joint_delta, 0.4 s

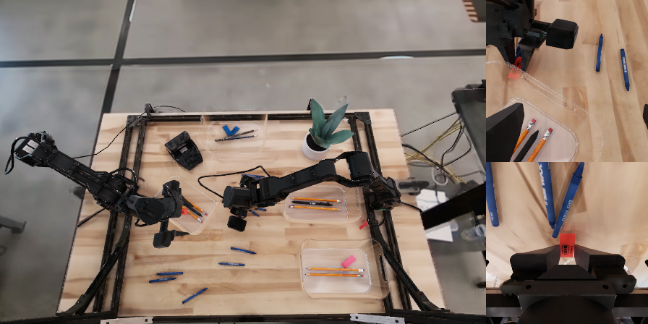R joints 4 128 85 -20 9 18, -8 54 19, 13 47 -87, -96 27 0, 19. L joints -28 59 43 -34 -15 -19, -94 185 177, -6 -68 -73, -100 5 3, 79. Camera -307 7 1033, 42 1 -91, -1 -100 -2

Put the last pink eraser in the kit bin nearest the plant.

R500490509483500500481 L500500500500500500501
